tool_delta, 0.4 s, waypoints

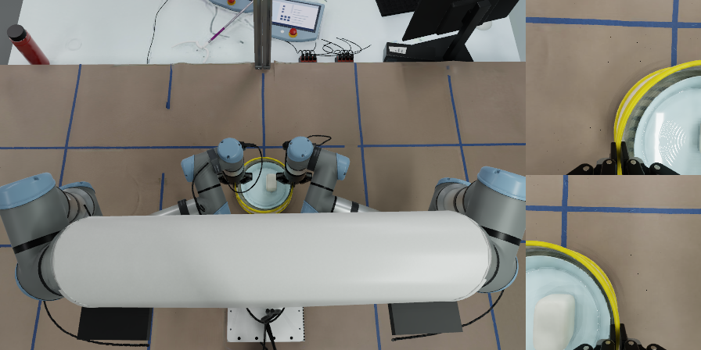R 114 1539 560, 0 100 0, 100 0 0, 8. L -98 1539 559, -1 100 0, 100 1 1, 8. Camera 1636, 0 93 36, 100 0 0

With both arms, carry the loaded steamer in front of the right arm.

R498656488500500500492 L497656489500500500492
